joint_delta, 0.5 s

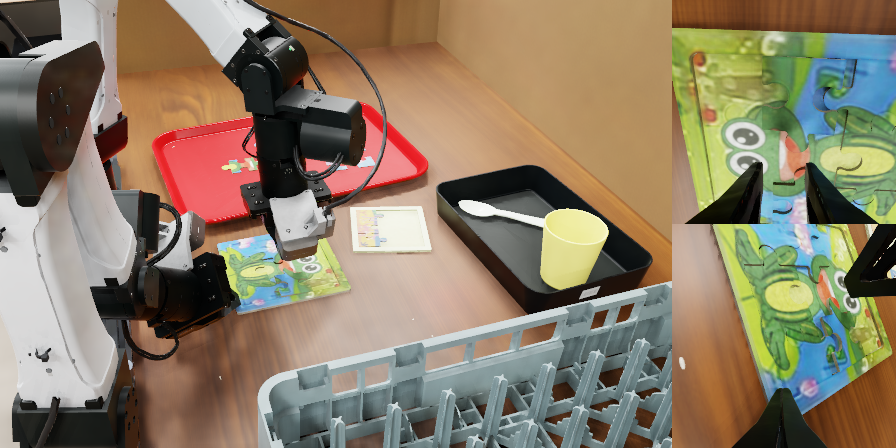R joints 74 88 11 32 31 -21, 155 0 18, 64 45 -62, 76 -30 57, 0. L joints -37 102 61 -46 -1 49, 243 57 39, 4 -3 -100, -100 -5 -4, 23. Camera 101 -631 570, 23 78 -58, 96 -28 0

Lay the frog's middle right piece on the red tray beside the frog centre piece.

R500507494501493500500 L494513501508502509499
